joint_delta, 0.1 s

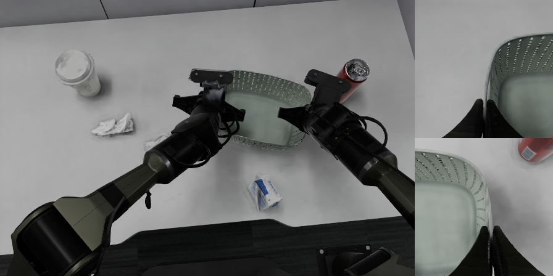R joints 23 87 -55 -24 47 55, 322 -242 141, 39 -15 -91, -33 -95 2, 2. L joints -50 115 -86 39 37 -55, 387 -41 136, 60 -18 -78, -31 -95 -2, 2. Camera 99 -2 859, 26 -2 -96, -9 -100 0

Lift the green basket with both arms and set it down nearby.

R535553411518536473498 L534461537492505501498
